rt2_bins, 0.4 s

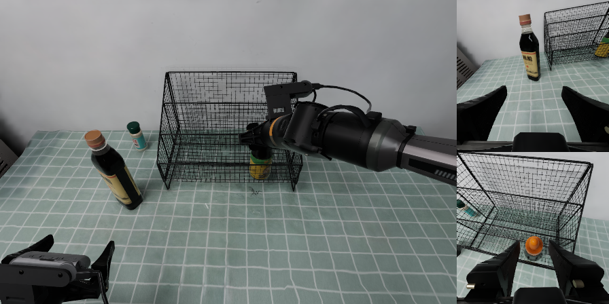R 406 -55 189, 71 13 -70, 18 -98 0, 52. L 174 294 143, 92 0 -38, -6 -99 -14, 100. Camera 10 23 553, 69 1 -73, 0 -100 -2

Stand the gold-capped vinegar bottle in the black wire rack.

0 110 118 144 139 132 159 120 153 133 156 134 150 132 42
